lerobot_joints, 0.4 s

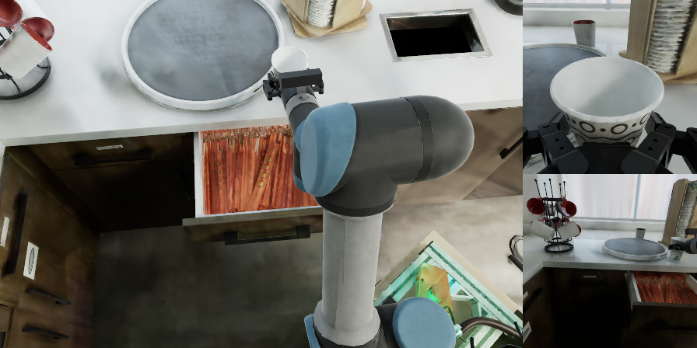R joints -212 -59 125 -225 -89 0, 616 -228 79, 80 -49 -36, -52 -85 0, 80. Camera 124 278 918, 34 -29 -90, -65 -76 0
{"j1.pos": -212.3, "j2.pos": -59.1, "j3.pos": 125.3, "j4.pos": -224.9, "j5.pos": -89.1, "j6.pos": -0.2, "grip.pos": 94}

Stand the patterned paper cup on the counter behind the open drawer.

{"j1.pos": -212.4, "j2.pos": -56.4, "j3.pos": 125.5, "j4.pos": -227.2, "j5.pos": -89.1, "j6.pos": -0.2, "grip.pos": 100}
